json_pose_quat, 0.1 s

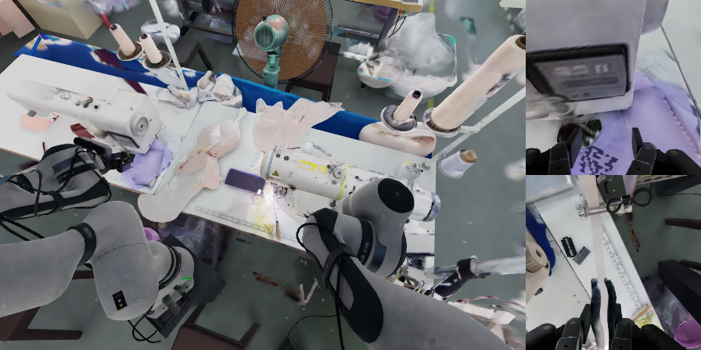R 389 -24 165, -3 13 -99, -99 11 4, 28. L 176 749 64, 66 21 -73, 27 -96 -4, 58. Camera 134 23 920, 34 26 -91, 61 -79 0
{"right": {"position": [0.389, -0.024, 0.165], "rotation": [0.034, -0.663, 0.745, 0.059], "gripper": 0.028}, "left": {"position": [0.176, 0.749, 0.064], "rotation": [0.067, -0.921, -0.119, -0.365], "gripper": 0.058}}

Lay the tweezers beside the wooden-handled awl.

{"right": {"position": [0.381, -0.009, 0.140], "rotation": [0.037, -0.666, 0.742, 0.057], "gripper": 0.000}}
